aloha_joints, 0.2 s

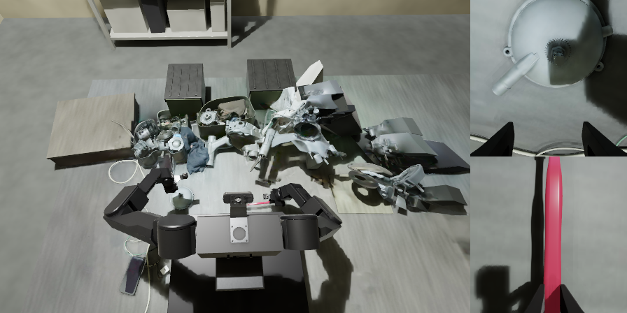R joints -16 34 42 -69 17 59 5, 303 -219 57, 0 41 -91, 100 8 3, 10. L joints 32 -49 -57 74 36 -45 -58, 368 347 163, 0 0 -100, -94 -34 0, 48. Camera -163 30 1514, 47 -3 -88, -4 -100 1
[0.566, -0.864, -0.987, 1.299, 0.623, -0.785, -1.005, 0.48, -0.284, 0.588, 0.733, -1.209, 0.297, 1.026, 0.094, 0.10]

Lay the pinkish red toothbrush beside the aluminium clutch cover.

[0.566, -0.864, -0.987, 1.299, 0.623, -0.785, -1.005, 0.50, -0.297, 0.522, 0.759, -1.227, 0.320, 1.021, 0.115, 0.00]
